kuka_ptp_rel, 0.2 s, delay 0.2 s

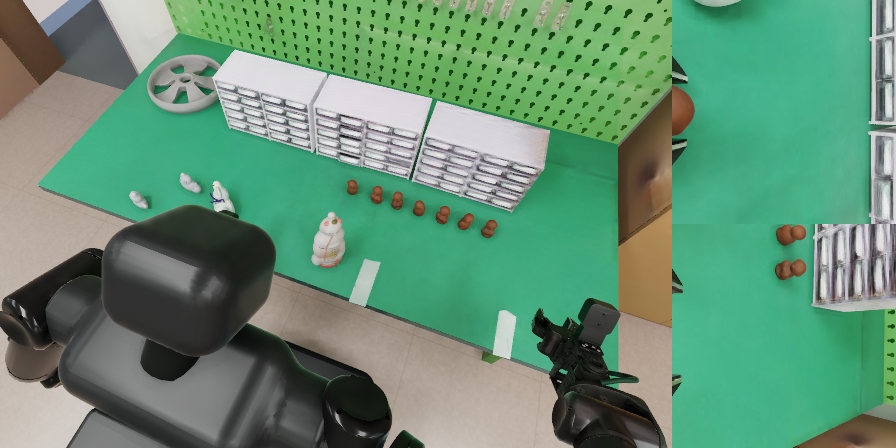R joints 131 -72 -92 -108 -90 1 1, 395 -562 194, 76 2 -64, 3 -100 0, 53. L joints 28 30 -10 -129 41 38 34, 373 218 46, 78 0 -63, 1 -100 1, 36. Camera -16 -218 1040, 46 20 -87, 39 -92 0

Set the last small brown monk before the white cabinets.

R: GRIP(53.6)
L: PTP_REL {A1 -0.01, A2 -0.01, A3 0.15, A4 -0.10, A5 0.06, A6 0.09, A7 -0.03}
L: GRIP(0.0)
